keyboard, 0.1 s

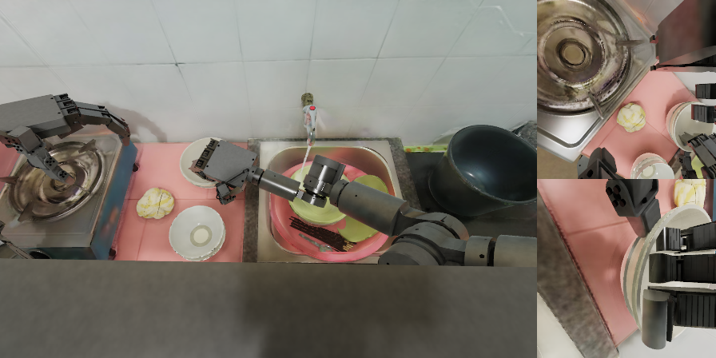R -161 629 343, -27 96 5, 57 21 -79, 0, tips -60 -82 120, -60 -94 118, -31 -92 93, -6 -90 64. L -421 477 327, 11 93 -35, 41 28 87, 123, tips -62 50 146, -92 188 127, -71 215 121, -11 105 32. Base. Head 0 60. Camera 693, -2 87 48, 100 2 0

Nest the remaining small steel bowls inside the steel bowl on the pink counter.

R> a1 r5 z9 thumb 0 2 2 middle -2 -9 11
